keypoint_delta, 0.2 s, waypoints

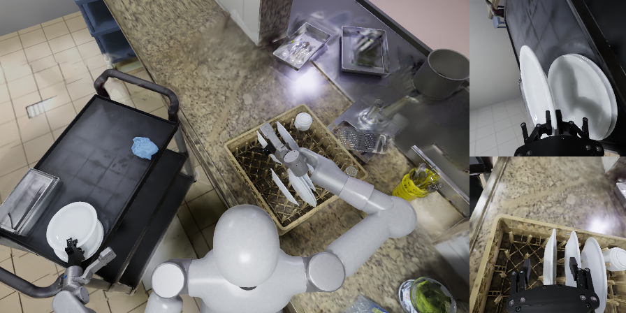R 138 1070 641, -32 62 72, 77 -27 58, 63. L -621 1153 232, -38 46 80, 24 89 -39, 8. Camera 1308, 0 88 47, 100 0 0

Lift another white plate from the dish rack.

R500500500497501497504499503 L497497481484493497489507491
